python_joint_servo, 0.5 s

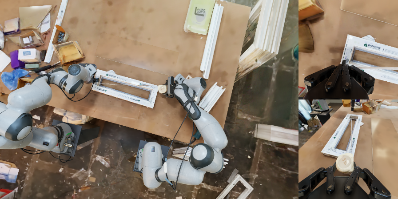R joints 102 -49 -115 -127 -12 131 -107, 489 -331 85, -13 62 -78, 98 19 -1, 62. L joints -5 6 -13 -147 3 153 -33, 427 202 83, 1 0 -100, 18 -98 0, 2. Camera 254 -266 1436, 10 2 -99, 22 -97 1
right.servo_j([1.783, -0.857, -2.005, -2.217, -0.216, 2.288, -1.865])
right.gripper.move(0.062)
left.servo_j([-0.090, 0.112, -0.232, -2.565, 0.059, 2.676, -0.572])
left.gripper.move(0.002)

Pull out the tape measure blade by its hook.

right.servo_j([1.843, -0.913, -2.071, -2.117, -0.258, 2.234, -1.911])
right.gripper.move(0.023)
left.servo_j([-0.088, 0.097, -0.215, -2.661, 0.064, 2.754, -0.616])
left.gripper.move(0.000)
